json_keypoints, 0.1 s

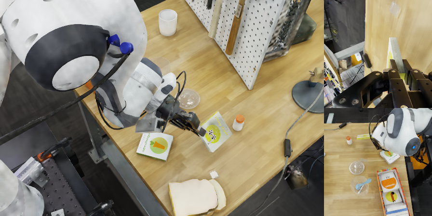R 551 -102 92, 45 -66 -60, -10 63 -77, 13. Camera 147 -454 944, 35 47 -81, 81 -59 0
{"arm": {"points": [496.5, -22.9, 164.5, 552.8, -112.1, 105.0, 549.4, -91.3, 79.6]}}

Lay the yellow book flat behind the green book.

{"arm": {"points": [504.8, -28.7, 140.0, 561.3, -111.9, 73.5, 559.2, -96.6, 56.5]}}
